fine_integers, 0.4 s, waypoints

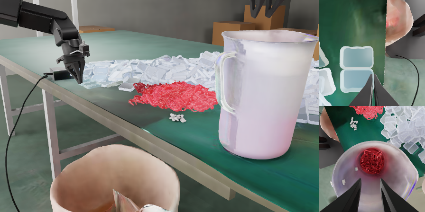R 451 -318 299, 9 24 -97, 94 -34 0, 32. L 325 303 42, 2 -41 -91, -100 -5 0, 2. Camera -161 -726 337, 60 73 -33, 77 -63 1
45060,-31754,29948,-24384,-17111,-3121,3239,32547,30303,4169,20460,-19414,4350,169

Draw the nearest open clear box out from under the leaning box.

45058,-31742,29949,-24382,-17111,-3123,3361,32329,22866,4415,19972,-19670,4523,0
